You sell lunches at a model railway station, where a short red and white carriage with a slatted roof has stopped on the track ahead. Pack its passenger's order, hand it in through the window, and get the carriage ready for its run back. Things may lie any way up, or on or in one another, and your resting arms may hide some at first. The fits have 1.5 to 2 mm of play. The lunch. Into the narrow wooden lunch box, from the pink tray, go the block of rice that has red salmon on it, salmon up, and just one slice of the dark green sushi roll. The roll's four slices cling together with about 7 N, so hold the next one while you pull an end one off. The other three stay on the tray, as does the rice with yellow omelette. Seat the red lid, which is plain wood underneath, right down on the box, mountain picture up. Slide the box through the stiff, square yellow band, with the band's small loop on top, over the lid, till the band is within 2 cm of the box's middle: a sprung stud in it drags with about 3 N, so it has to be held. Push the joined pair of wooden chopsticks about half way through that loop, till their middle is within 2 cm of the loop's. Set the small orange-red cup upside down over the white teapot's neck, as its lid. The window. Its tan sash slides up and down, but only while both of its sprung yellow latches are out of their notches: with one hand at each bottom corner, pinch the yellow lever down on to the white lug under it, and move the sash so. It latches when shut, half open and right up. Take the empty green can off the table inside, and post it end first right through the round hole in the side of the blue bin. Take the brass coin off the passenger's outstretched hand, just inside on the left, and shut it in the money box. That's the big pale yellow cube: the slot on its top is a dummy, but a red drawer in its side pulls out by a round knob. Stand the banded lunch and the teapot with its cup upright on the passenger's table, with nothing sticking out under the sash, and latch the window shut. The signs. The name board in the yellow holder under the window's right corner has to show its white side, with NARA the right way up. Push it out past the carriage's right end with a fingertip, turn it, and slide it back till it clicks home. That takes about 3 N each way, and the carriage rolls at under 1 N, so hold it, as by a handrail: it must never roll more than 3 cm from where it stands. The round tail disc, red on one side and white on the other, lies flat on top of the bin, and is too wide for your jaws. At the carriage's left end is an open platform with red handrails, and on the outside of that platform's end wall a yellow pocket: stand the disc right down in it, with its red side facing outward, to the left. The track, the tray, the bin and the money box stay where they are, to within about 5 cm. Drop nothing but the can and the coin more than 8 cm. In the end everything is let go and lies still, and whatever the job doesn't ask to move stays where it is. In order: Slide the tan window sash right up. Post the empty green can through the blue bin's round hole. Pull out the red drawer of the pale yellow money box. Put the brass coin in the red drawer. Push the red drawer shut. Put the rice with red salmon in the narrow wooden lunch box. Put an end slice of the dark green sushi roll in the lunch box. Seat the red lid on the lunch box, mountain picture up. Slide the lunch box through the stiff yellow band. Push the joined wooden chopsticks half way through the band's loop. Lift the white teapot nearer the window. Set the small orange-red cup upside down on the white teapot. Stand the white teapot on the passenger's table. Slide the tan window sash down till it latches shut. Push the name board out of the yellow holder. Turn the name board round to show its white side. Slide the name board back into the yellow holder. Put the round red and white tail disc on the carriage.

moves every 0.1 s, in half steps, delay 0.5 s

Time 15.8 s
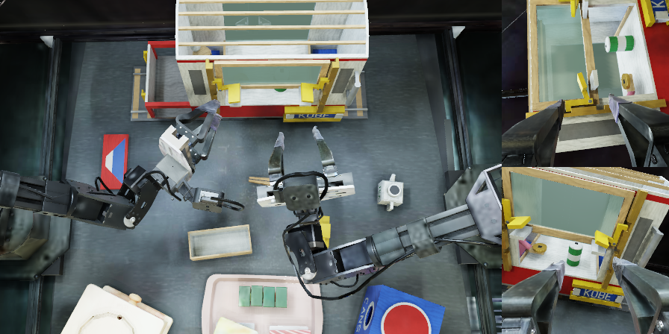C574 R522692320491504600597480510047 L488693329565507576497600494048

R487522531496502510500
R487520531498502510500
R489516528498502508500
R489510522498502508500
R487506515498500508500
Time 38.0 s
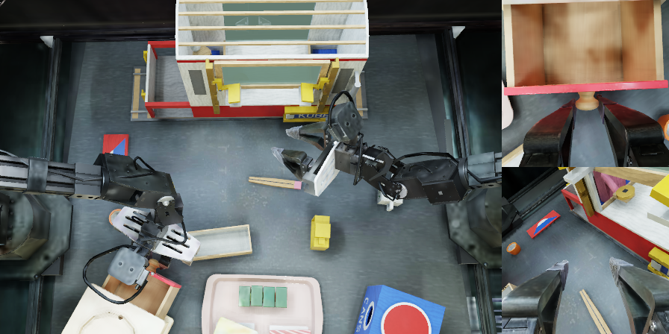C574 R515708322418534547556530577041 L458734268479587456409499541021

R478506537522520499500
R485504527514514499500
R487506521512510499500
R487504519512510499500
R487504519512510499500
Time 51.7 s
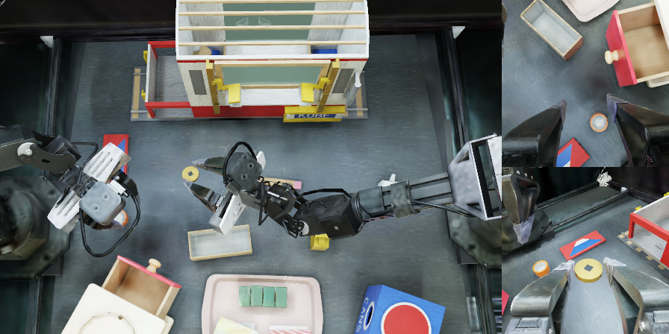C574 R473710305411523539543515589029 L450709287546583470443501418043

R459514428501470488490 L495494514500472500500
R464518420501468486490 L495492512500470500500
R462518418503466484490 L493492516498464500500
R473518435503474486490 L495494512500474500500
R477516433505472484490 L495494516502472500500
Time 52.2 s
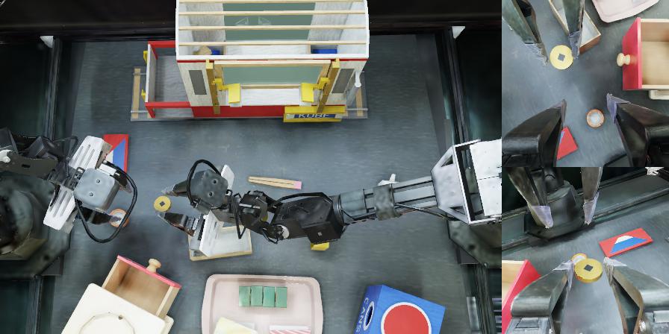C574 R462710291406529517522515596029 L448706291553583481467500406043

R475514427507466482490 L493492518500464502500
R481512441505474488490 L497494512502476500500
R487514441505474488490 L502498508502492500500
R489512439505474488490 L506498506
R491508444503476488490 L506500504
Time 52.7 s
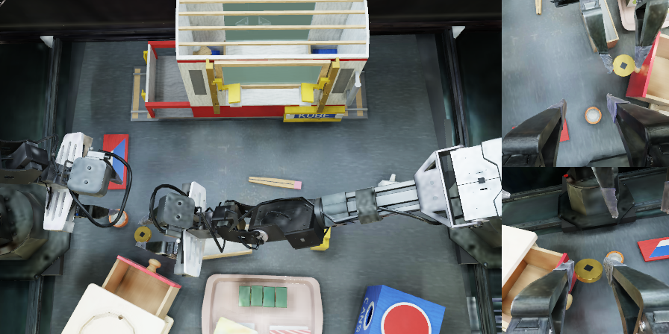C574 R454711278407538497502512599029 L446704293557582494492498400043

R494514448505476486490 L506500504
R498512452507478486490 L506500504
R500512458507480488490 L504500504
R500508462504482490490 L504498502
R497506470502488494490 L504498502
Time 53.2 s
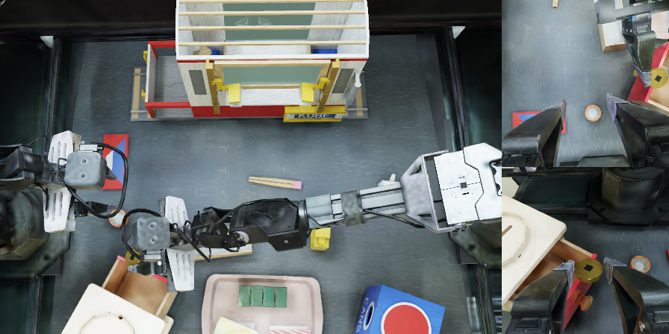C574 R451712268414547482483507598029 L444702295557582501504498400043

R501508470504488492490
R503512472506486490490 L502496502
R504512466509484486490
R503510470509484488490
R503508472504490492490
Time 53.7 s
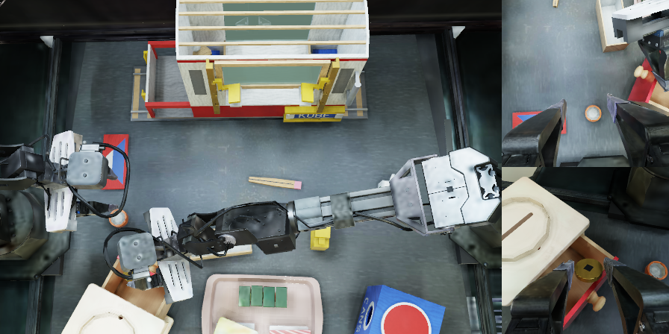C574 R450713262421555473470504595029 L445703295556583501504498400043

R501506476500494496490
R499502480
R499504482
R501504480
R501502484
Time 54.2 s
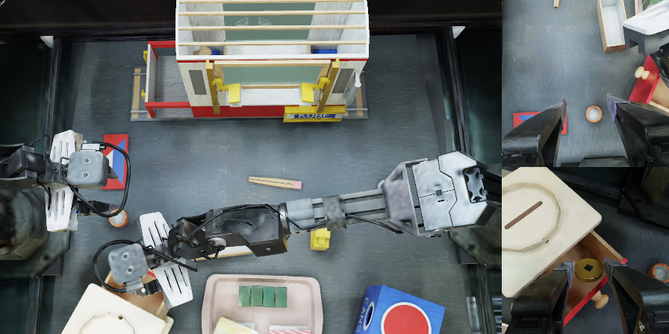C574 R451714259428563470461500592029 L445703295557582501505498400043

R501504486
R501500488
R500502494
hold
hold
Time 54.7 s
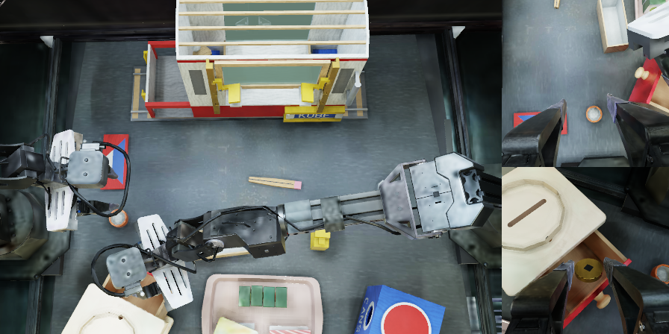C574 R451715258430564469460500591029 L445703295557582501505498400043

hold
hold
R500500502500500500514
R498498504500502500511
R498498502500500500509
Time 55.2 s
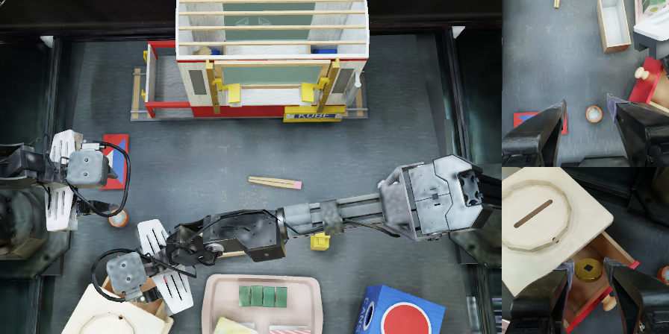C574 R451715256430564468459501591029 L445703295557582501505498400043

hold
R500502504
hold
hold
hold
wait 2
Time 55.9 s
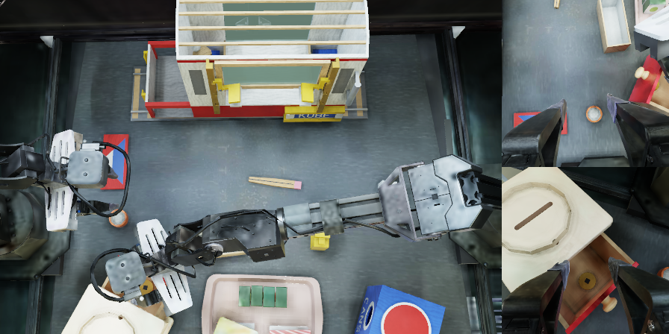C574 R451715256430563468459501591039 L445703295557582501505498400043

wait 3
R515502525500500502461
R532504549500500502461
R541500574500504500476
R540496584498506502500
R540506580
R533510558
R524530535
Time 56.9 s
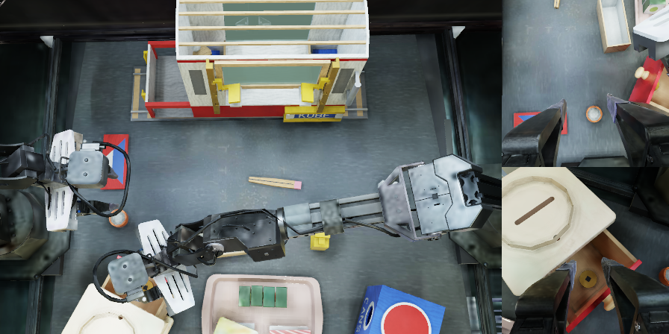C574 R452717257431564467457501590015 L445703295557582501505498400043

R517552519
R514552511
R503562488
R495568472498502494500
R486552449
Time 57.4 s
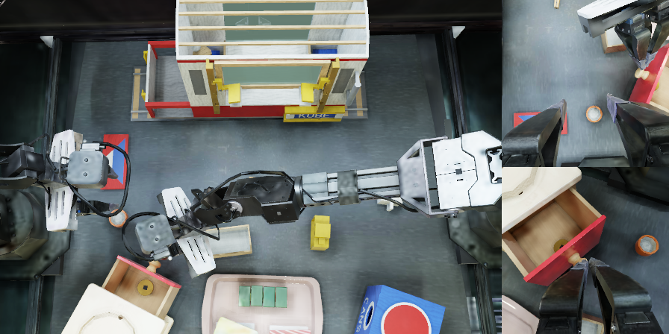C574 R459721271430564468458500591000 L445703295557582501505498400043

R479522435
R479508433
R483506441
R486504451
R490500461
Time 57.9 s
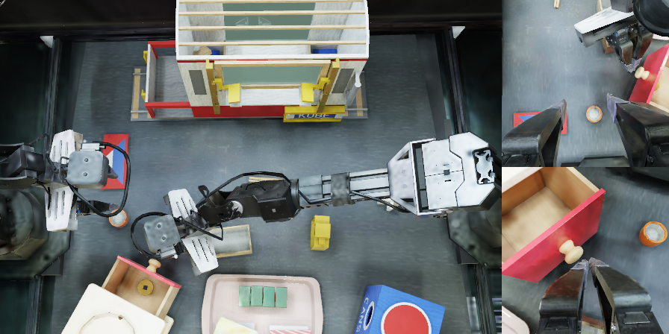C574 R459731271429563469460500592000 L445703295557582501505498400043

R494502466
R495502472
R497504472
R495504476
R495502472
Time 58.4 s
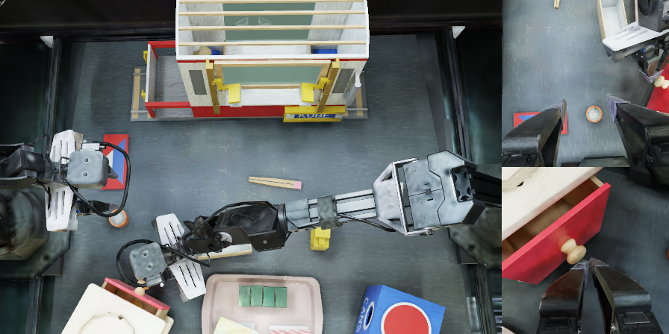C574 R454733261429563469460501592000 L445703295557582501505498400043

R497504470
R501502476
R503502484
R503502486
R503500484
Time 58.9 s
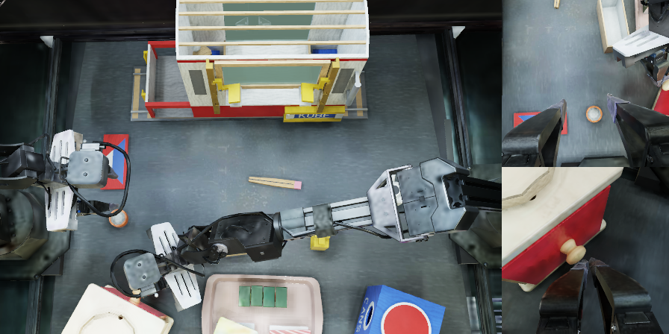C574 R452733257429563469460500592000 L445703295557582501505498400043

R505502486
R505504486
R505502488
R505504488
R505500488
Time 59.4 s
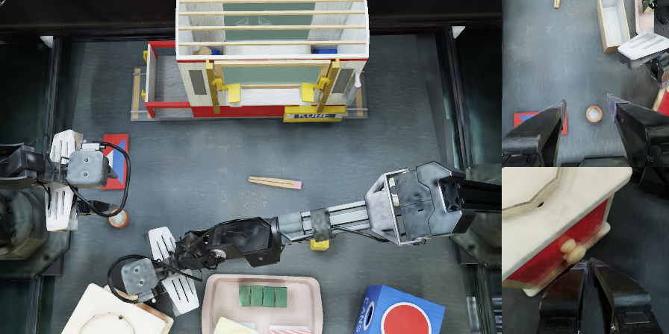C574 R451733256429564469459500591000 L445703295557582501505498400043

R503500488
R504502490
R502500490
R502502490
R502502494
R502500496
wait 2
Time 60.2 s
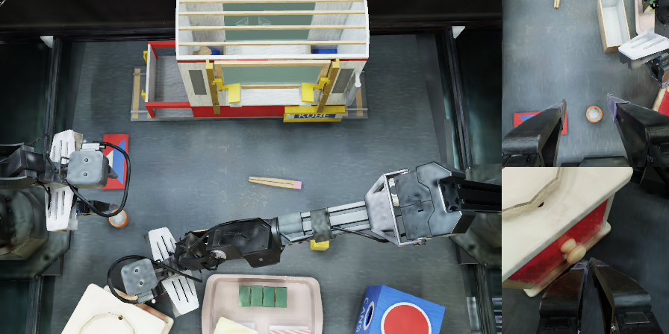C574 R451733255430564469460500591000 L445703295557582501505498400043

hold
R525484519500504496540
R546464534502506492540
R563456531505512488534
R567460525505516484515
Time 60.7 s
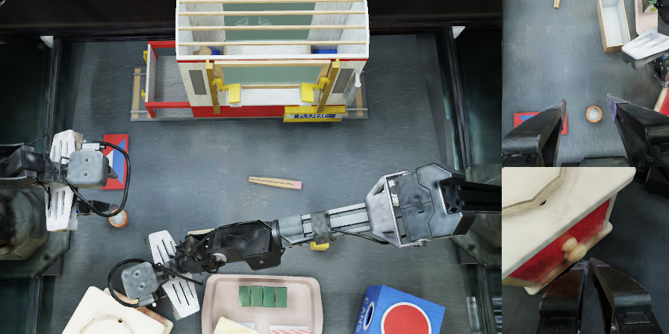C574 R452733254430564468459501591000 L445703295557582501505498400043

R563476513507514484500
R566482501507512484500
R570486499509514482500
R572488499509516480500
R572488499509516480500
R574490501509514480500
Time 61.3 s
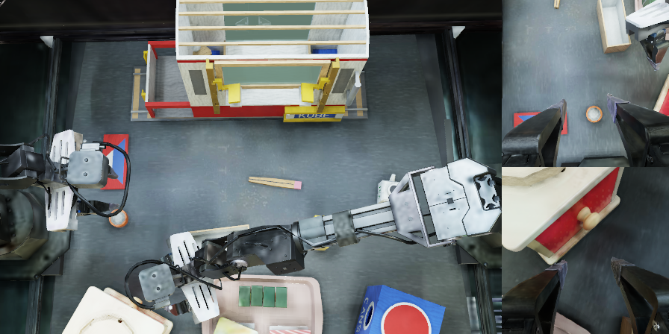C574 R464731253436571472464505593044 L445703295557582501505498400043

R572490501509516480500
R546490510507510486500
R546490510507512486500
R556492509507516484500
R570494501507516480500
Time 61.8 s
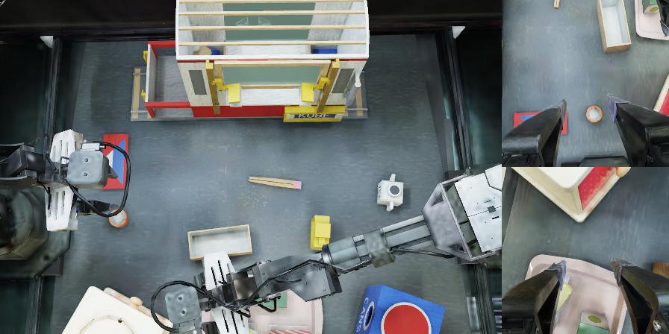C574 R481731246447582481475506597044 L445703295557582501505498400043

R548492504507510486500
R548494506507512486500
R556494507507516482500
R562496503507516480500
R546496504507510486500
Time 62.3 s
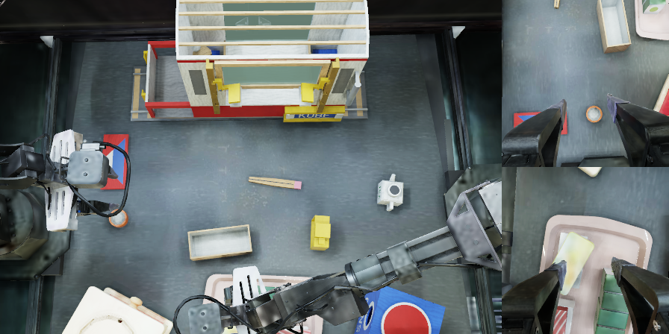C574 R496731242458590488484506599044 L445703295557582501505498400043

R536496508504510490500
R531494513504512490500
R529494513504512490500
R526496511504508492500
R519496515504508492500
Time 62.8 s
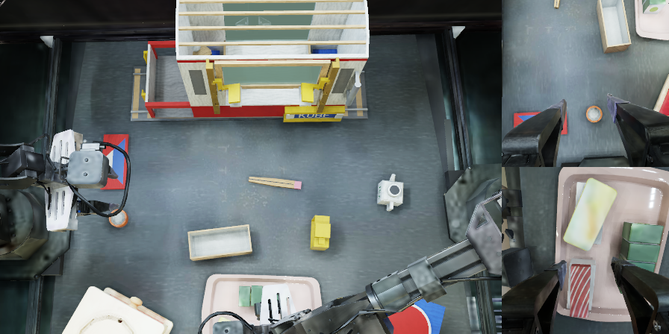C574 R510731236470595494492504600044 L445703295557582501505498400043

R513496515502508494500
R509498514502508496500
R509496514502508496500
R509496518504506496500
R509496516504506496500
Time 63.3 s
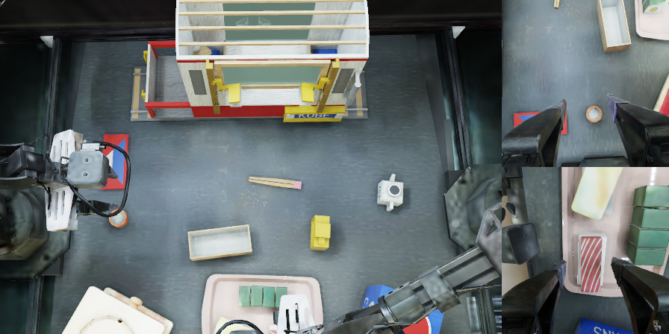C574 R518731234478597497497502600044 L445703295557582501505498400043

R503498518502506498500
R497496520
R493496524
R493494524
R493496524
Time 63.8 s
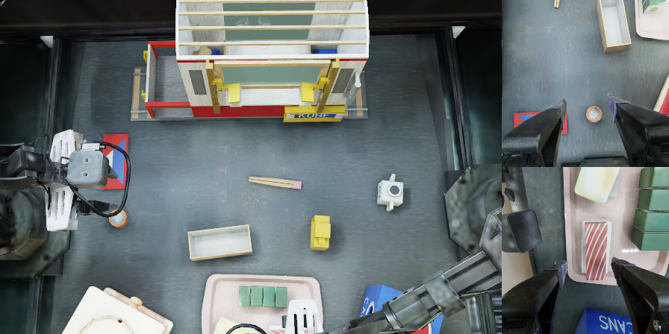C574 R522731232482598498499501600044 L445703295557582501505498400043

R491498524
R491498520
R493498516
R493498512
R498500506
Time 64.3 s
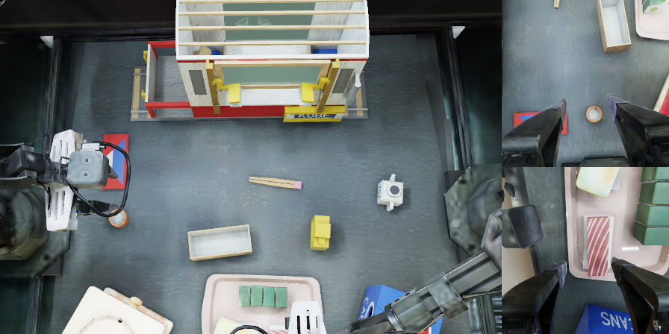C574 R523731232482598499499501600044 L445703295557582501505498400043

hold
hold
hold
hold
hold
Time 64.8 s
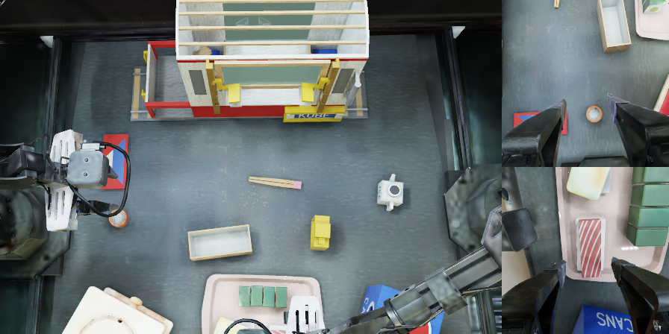C574 R522730234482598499501501600044 L445703295557582501505498400043

hold
R500502502500502500508
R500506504502502502508
R498522508502502500500
R498536510502502498500
R494548510
R494556510
R494546510502504496500
R496542506
R498542502
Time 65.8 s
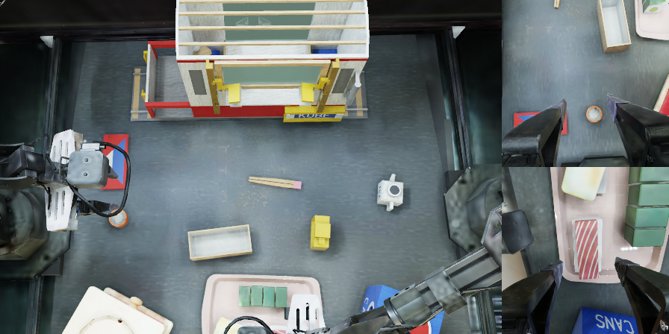C574 R522731235481598500502500600052 L445703295557582501505498400043

R498540502
R500538502
R500530504
R504516498500498498500
R506504492
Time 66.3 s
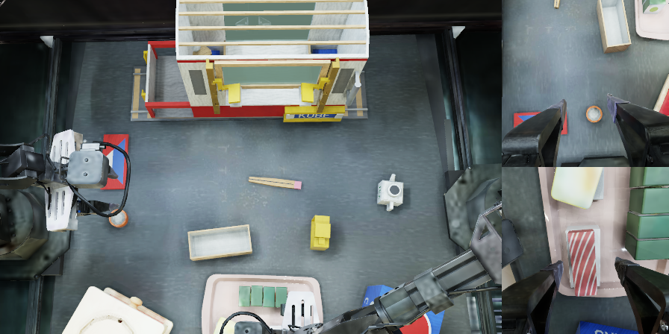C574 R521738236482598501504500600052 L445703295557582501505498400043

R506506492
R504506494
R502504494
R504506494
R502506494
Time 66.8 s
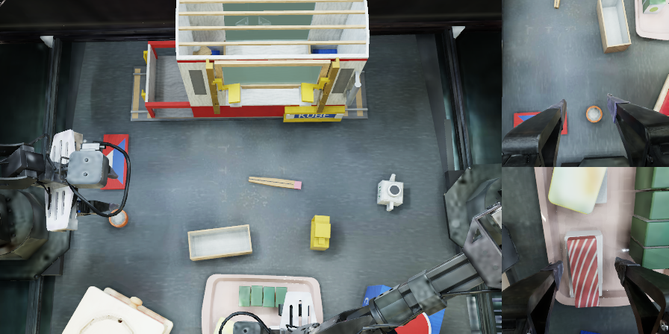C574 R520741236482598501504500600052 L445703295557582501505498400043

R502506494
R502504494
R502504496
R500504496
hold
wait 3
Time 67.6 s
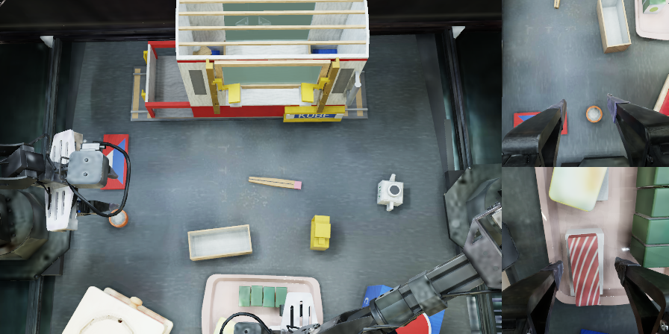C574 R521741236482598501504500600052 L445703295557582501505498400043

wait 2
R500500500498500502460
R500500500498500502460
R502502502500500500462
R502502504500500500465
R502500502500500500465
R504502502500500500465
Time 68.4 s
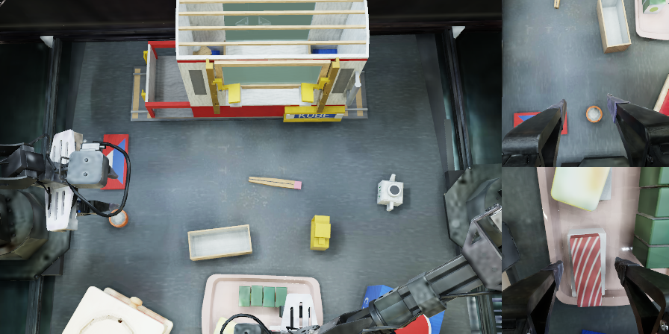C574 R521742236482598501504500600045 L445703295557582501505498400043

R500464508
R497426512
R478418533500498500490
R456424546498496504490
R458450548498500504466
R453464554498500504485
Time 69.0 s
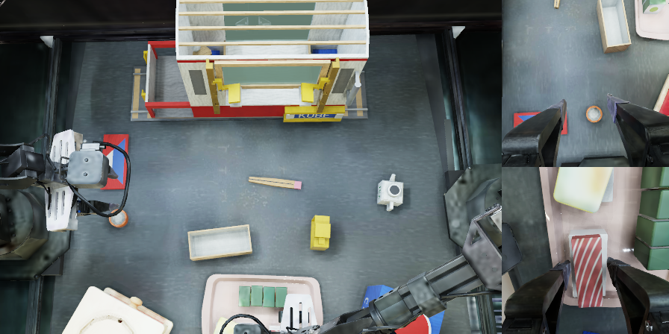C574 R521741235482598500503500600036 L445703295557582501505498400043

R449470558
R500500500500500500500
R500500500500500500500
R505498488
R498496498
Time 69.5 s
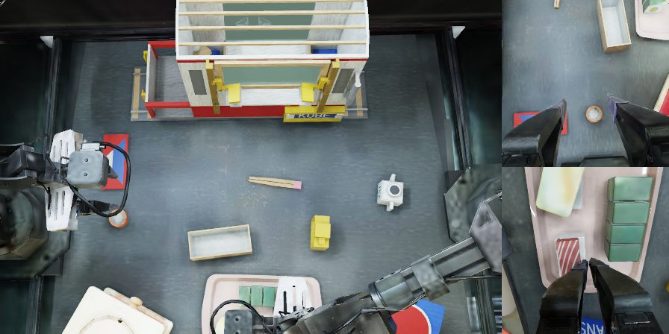C574 R518732243484599501500499600000 L445703295557582501505498400043

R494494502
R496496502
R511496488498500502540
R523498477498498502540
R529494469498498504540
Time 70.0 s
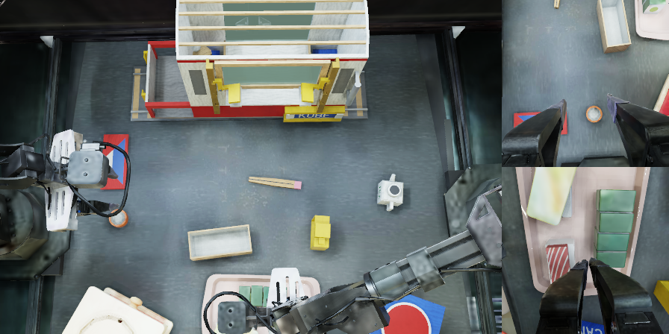C574 R516731246484599500498499600000 L445703295557582501505498400043

R521490473498498504522
R517490477498498504509
R515490483
R517492485
R515492483
R513492485498498504500
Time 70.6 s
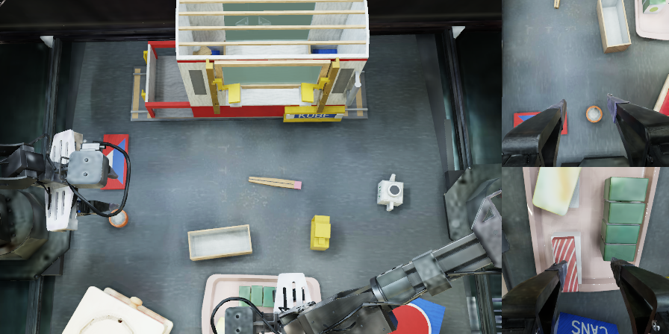C574 R519731243484599500497500600046 L445703295557582501505498400043

R513490485
R513490485
R511492486
R506492490
R502490494
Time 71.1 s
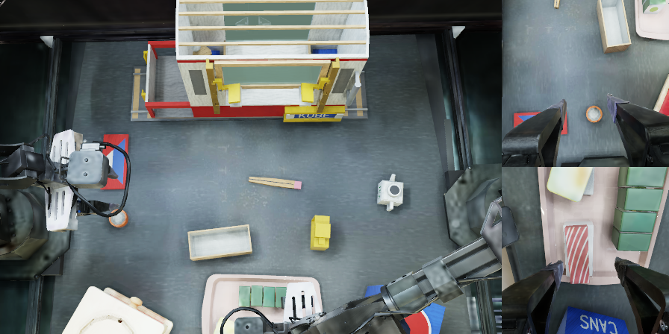C574 R522732239483599499496500600052 L445703295557582501505498400043

R500492496
R500492496
R500494498
R502496498
hold
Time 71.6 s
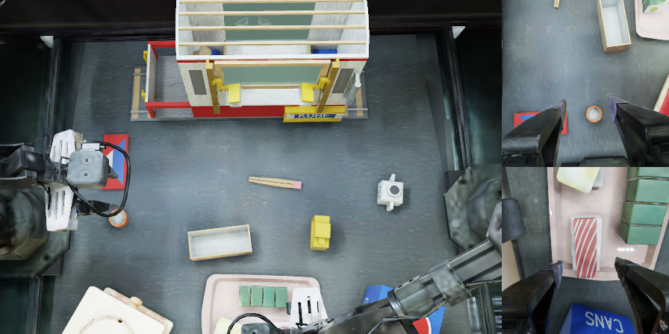C574 R524731237483598499496501600052 L445703295557582501505498400043

hold
hold
hold
hold
hold
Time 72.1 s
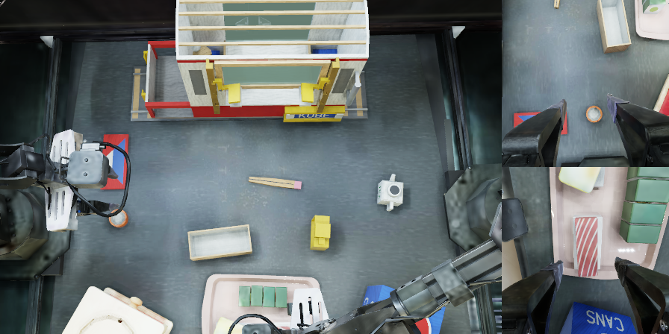C574 R524730237482598498496501600052 L445703295557582501505498400043

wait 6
R494524506502502498500
R490540508502504498500
R489554512502508496500
R491554512502508496500
R493548512502506496500
R491544512
R493542514
R493536512
R495530512
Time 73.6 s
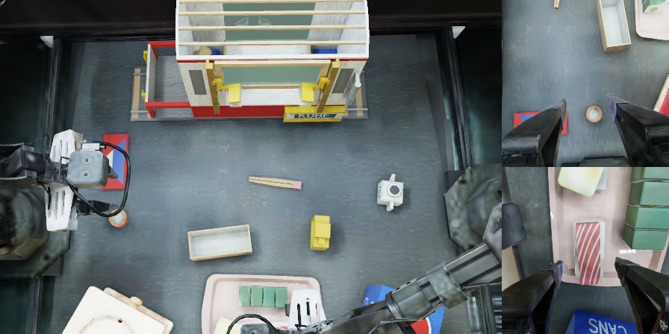C574 R523734237481598498498501600052 L445703295557582501505498400043

R500518506502502498500
R500506500500500500500
R500506500
R500506502
R500506502
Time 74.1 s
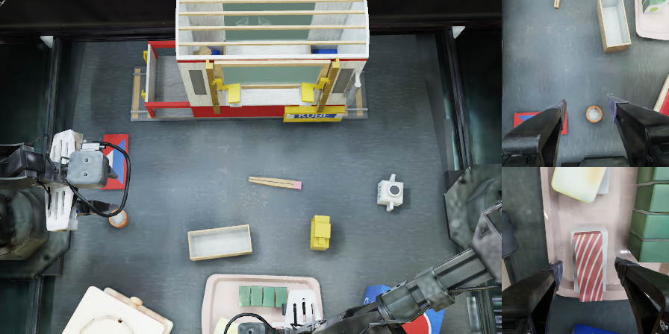C574 R522740237481598499499501600052 L445703295557582501505498400043

R500506502
R502506502
R498506504
R500506502
R502506504
R502506502
R500506502
R500504502
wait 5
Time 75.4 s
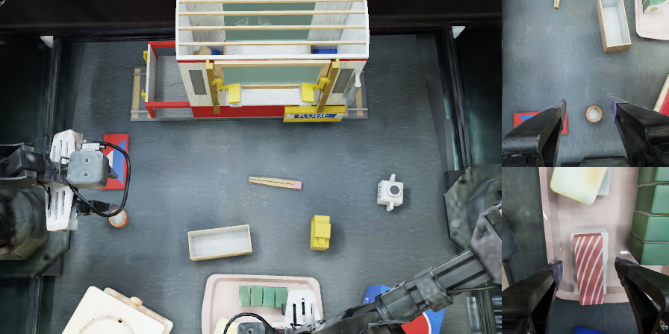C574 R522741237481598499499501600052 L445703295557582501505498400043

hold
R500502500
R498504500
R500506500
R502504502
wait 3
R500502502500500500460
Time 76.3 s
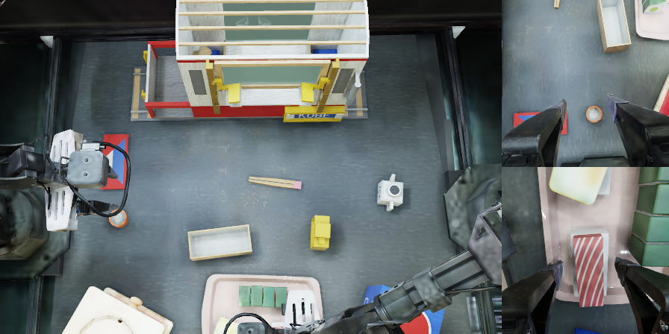C574 R522742237481598499499501600052 L445703295557582501505498400043

R500500500500500500460
R500500500500500500462
R500500500500500500465
R500500500500500500465
R502502500500500498465
R496460502
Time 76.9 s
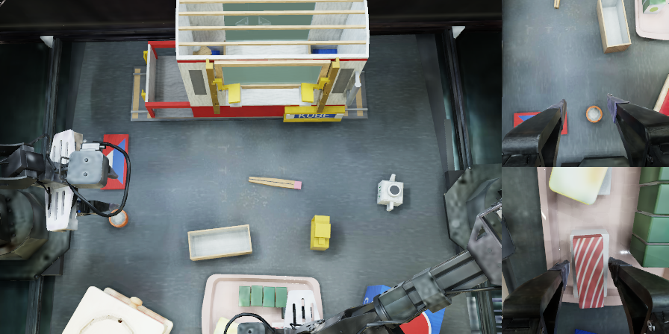C574 R522742237481598499499501600037 L445703295557582501505498400043

R490418506
R463404524500498502490
R432400539498496508490
R425428555496496508490
R427446561496498506490
R433460561496498506490
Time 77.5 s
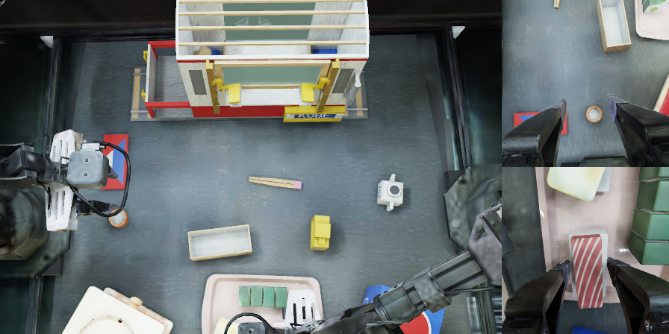C574 R523741237484599500498500600036 L445703295557582501505498400043

R437472559
R441482561498498504490
R441484567
R445486570498498504490
R449490570
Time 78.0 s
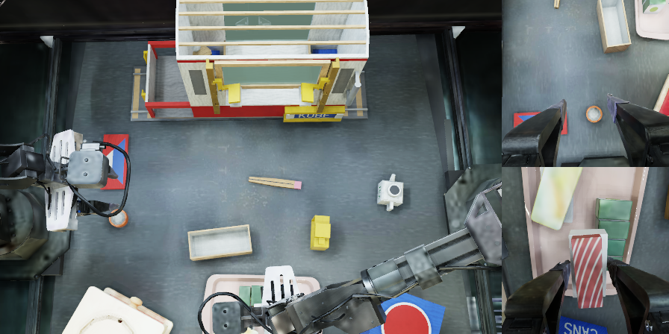C574 R512728247483599499494500600036 L445703295557582501505498400043

R451486566498498504490
R464486544
R468488539
R470488533
R473490531
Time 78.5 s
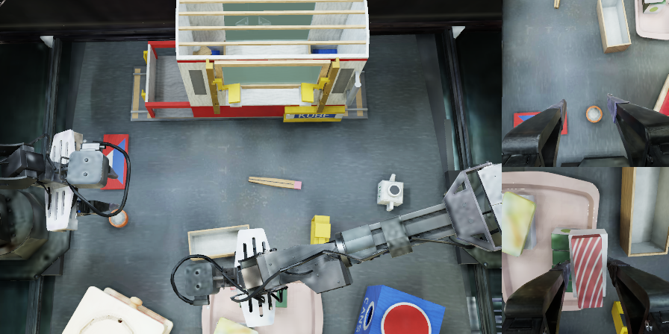C574 R502726262483598498491500600036 L445703295557582501505498400043

R475488531
R477488525
R479484519500498504490
R481488517
R481488515
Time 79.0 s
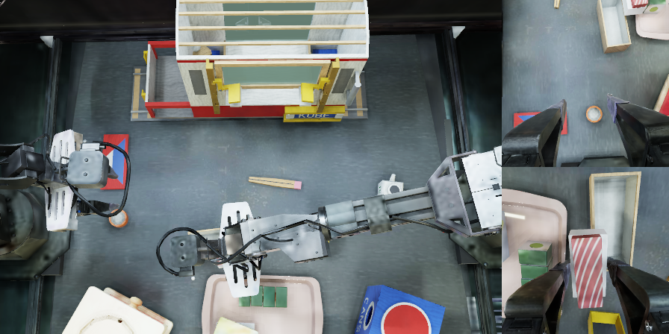C574 R496727272483598498490501599036 L445703295557582501505498400043

R481486517
R481488519
R483486513
R486486507
R488484501
